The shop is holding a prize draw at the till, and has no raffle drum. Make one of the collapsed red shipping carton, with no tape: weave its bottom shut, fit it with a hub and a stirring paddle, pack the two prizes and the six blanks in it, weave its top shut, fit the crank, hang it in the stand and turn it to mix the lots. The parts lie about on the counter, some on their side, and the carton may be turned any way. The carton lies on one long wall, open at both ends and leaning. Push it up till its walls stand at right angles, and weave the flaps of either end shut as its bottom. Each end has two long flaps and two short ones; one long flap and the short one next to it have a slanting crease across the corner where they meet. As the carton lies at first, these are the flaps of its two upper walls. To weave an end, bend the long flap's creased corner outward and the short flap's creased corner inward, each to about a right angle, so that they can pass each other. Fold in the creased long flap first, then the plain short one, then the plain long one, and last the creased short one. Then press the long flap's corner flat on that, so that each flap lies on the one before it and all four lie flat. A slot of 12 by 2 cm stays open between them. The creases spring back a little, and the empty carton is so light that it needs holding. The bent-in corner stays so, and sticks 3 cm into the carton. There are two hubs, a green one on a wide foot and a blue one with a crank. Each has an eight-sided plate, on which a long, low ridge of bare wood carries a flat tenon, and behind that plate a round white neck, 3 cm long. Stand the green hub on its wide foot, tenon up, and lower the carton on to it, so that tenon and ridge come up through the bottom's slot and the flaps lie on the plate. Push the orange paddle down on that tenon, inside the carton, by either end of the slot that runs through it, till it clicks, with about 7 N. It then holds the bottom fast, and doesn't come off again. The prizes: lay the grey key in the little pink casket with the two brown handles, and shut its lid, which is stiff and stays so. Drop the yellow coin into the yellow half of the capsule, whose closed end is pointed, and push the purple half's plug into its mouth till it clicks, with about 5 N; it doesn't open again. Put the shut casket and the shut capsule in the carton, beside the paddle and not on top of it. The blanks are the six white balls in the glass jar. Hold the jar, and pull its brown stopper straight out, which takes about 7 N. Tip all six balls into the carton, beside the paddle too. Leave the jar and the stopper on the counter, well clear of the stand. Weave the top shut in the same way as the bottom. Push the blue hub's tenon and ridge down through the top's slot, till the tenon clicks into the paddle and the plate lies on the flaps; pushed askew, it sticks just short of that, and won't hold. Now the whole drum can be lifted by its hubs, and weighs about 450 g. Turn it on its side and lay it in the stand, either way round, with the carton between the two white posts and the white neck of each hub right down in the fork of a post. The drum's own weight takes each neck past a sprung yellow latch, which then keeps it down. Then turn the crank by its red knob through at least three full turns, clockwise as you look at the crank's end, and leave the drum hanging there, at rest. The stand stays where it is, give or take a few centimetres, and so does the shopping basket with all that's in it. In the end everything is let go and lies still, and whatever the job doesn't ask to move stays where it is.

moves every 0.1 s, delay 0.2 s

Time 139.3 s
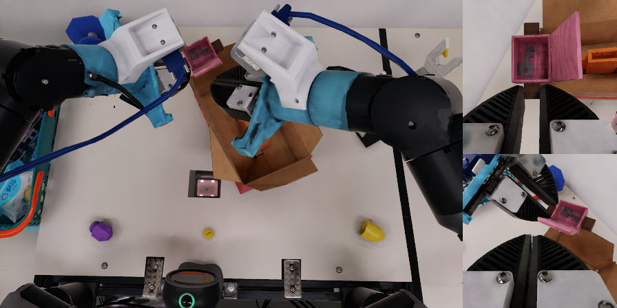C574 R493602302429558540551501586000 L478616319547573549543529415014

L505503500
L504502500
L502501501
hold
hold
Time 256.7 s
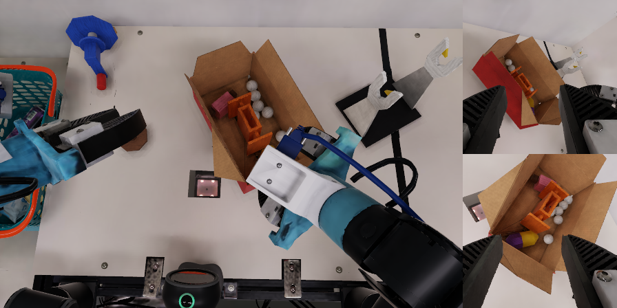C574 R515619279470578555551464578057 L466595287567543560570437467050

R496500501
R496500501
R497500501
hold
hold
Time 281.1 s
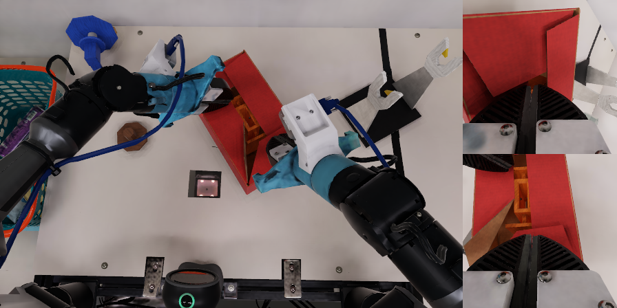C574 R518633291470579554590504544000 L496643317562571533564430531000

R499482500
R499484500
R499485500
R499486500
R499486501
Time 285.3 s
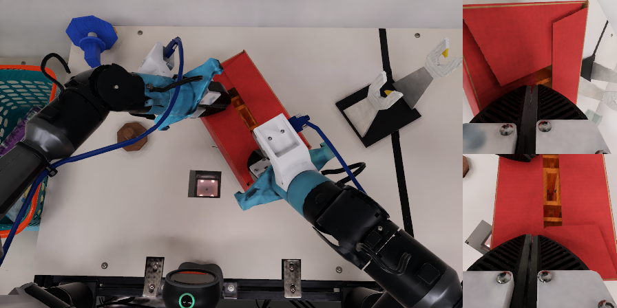C574 R510638287468578553586500551000 L493642313560575528567434533000

R504486497 L495455507507497495500
R503500498 L499469508507497495500
R502504498 L501473508507498496500
R501503499 L501473509507498496500
R501502499 L501473509507497495500
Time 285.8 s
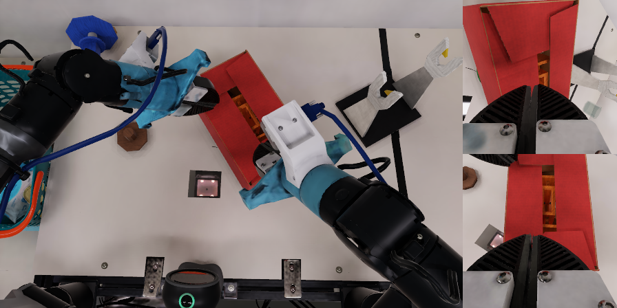C574 R512627286468578554586500551000 L489633310559577526569436534000

R501502499 L501477508506498496500
L501484506504498497500
L502490505503498498500
L502495503
L501498502
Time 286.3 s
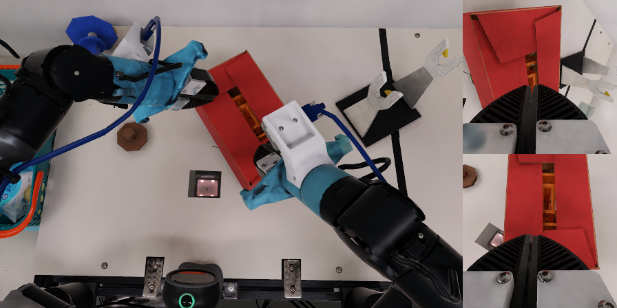C574 R512627286468579553586501551000 L489627312560574530567432531000

hold
hold
hold
R492501496501497503514 L490506509502501504514
R485500492502493506508 L479511519504502509509
R478499488503490509505 L470515526505502513506
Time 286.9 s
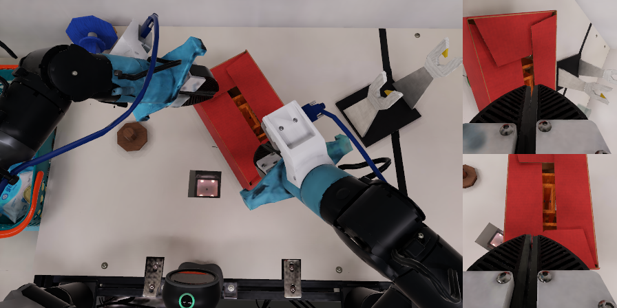C574 R512627286468579553586501551002 L489626313561573532566431531002

R482498490503492507500 L475516519503502512500
R482497491504492508507 L474519516502503513508
R481495490506491509507 L470520518501504514508
R477494488507490511505 L466521521502504516505
R482495490505493509500 L473518515501503513500
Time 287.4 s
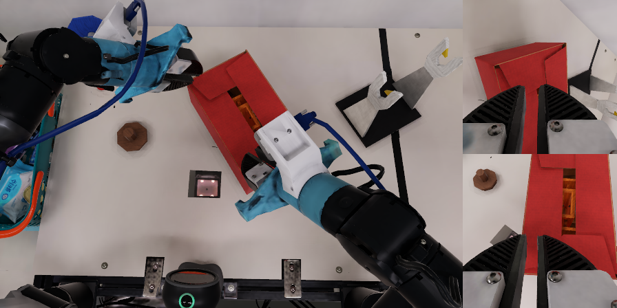C574 R506628283457574551581506559011 L480629322552577538573437526014

R484493491506494509509 L471518514501503513508
R485492491507494510509 L467518515500503514508
R484491490508493512505 L463519517500503516505
R487492493506495509500 L471517512499503512500
R490491494507496509510 L469517511499503513509
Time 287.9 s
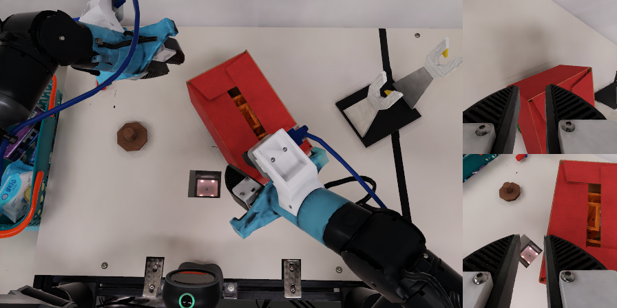C574 R500626279443564552573511567022 L469633330541582540583449522024

R492489495509497510510 L466517512499503514508
R493488495511497512505 L460518515499503516505
R494490496508498509500 L469515510499502512500
R498490499508500509510 L467515509498502512508
R502490500510502509510 L463515509498502513508
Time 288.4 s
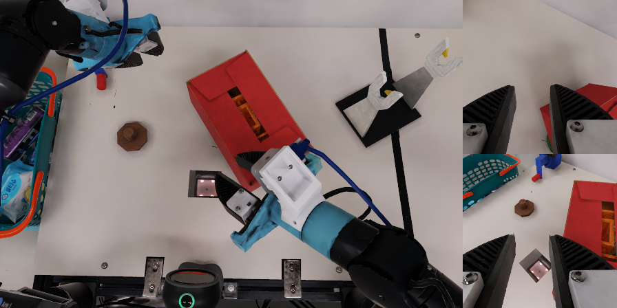C574 R497623277433551554568513572032 L456637337528587541590462519032

R505490501512503510506 L458516511498502515505
R504492501509503507500 L468515507497502512500
R509493504509504506511 L466514507497501512508
R514494505509506506511 L462514507496501513507
R519495507511508507506 L457515508496502515500
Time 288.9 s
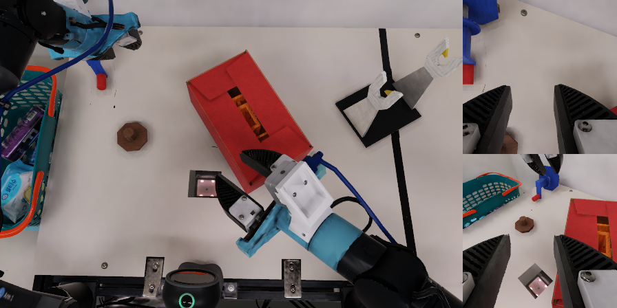C574 R498621277430537561569512571044 L443641343516589542595474518041

R514495505508506505500 L467513504496502512500
R517497506508508503510 L464513503496501512508
R522499508508510502510 L461512503495501512508
R526502509508512502505 L460512504495501513505
R523502508507510501500 L465511502495501512500
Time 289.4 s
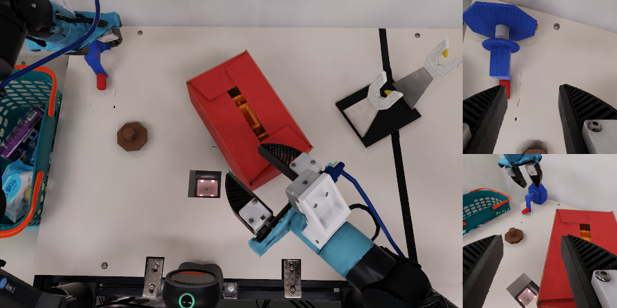C574 R504620279434526570574508567059 L430644347504591541598488518051

R522503507506509500509 L477509499496501508500
R520503505505508499509 L488507497496501505500
R519504504504507499505 L495506496497501503500
R517504504503507499500 L497506496497500502500
R513503503503505499500 L497507496497500502500
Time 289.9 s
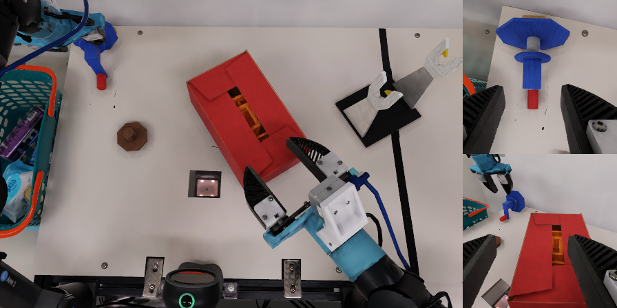C574 R513621282443520580582504557070 L420645349495592540598497517054

R512502503503504499500 L497507496497500502500
R511502502503504499500 L497506496497501502500
R510503502503503499500 L498505496
R511503502503504499500 L500503498
R507502501502502500500 L500502499
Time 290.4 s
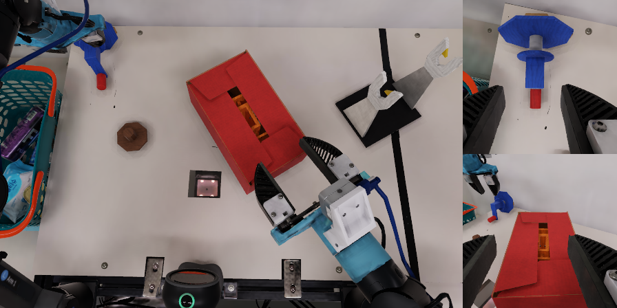C574 R518623283449519584585502552070 L419646348494592538599499517054

R505500501
R502500500
hold
R502501499
R502500500
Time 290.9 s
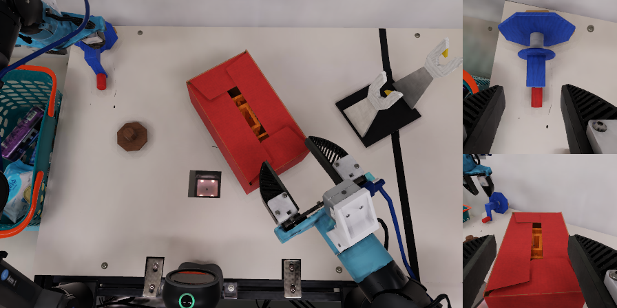C574 R520623283451518585587501550070 L419646348494593537599500517054

hold
hold
hold
hold
hold
